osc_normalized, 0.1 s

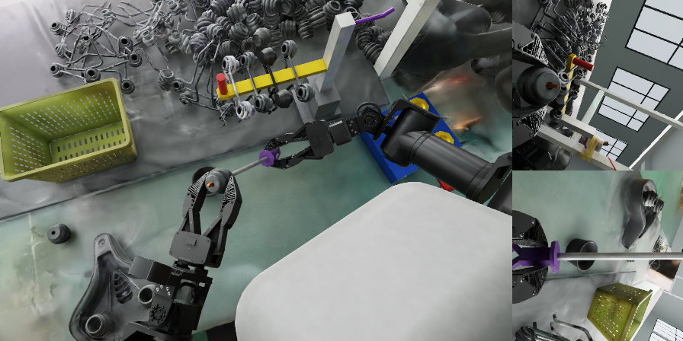R 408 -54 82, 7 91 -41, 94 8 33, 24. L 339 72 262, 84 -54 0, -49 -78 39, 49. Camera 152 58 894, 27 -9 -96, -30 -95 0

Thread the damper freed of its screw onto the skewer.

[0.000, 0.000, 0.000, 0.000, 0.000, 0.000, 1.00, 0.004, -0.008, -0.011, 0.000, 0.000, 0.000, 0.85]
